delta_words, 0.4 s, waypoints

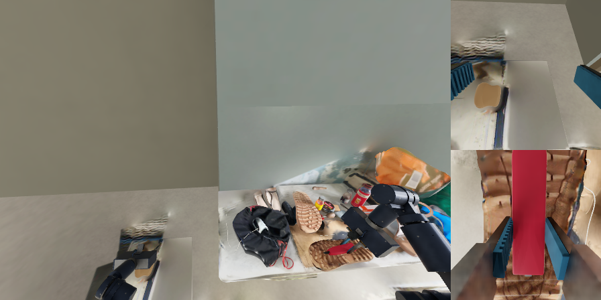R 519 695 337, -26 97 -5, -17 0 99, 27. L -414 894 426, 0 68 74, 100 -3 2, 91. Base. Camera 758, 0 53 85, 100 0 0

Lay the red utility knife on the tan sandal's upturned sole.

R down 1 tipaway 0 open 24 L right 0 B500500500
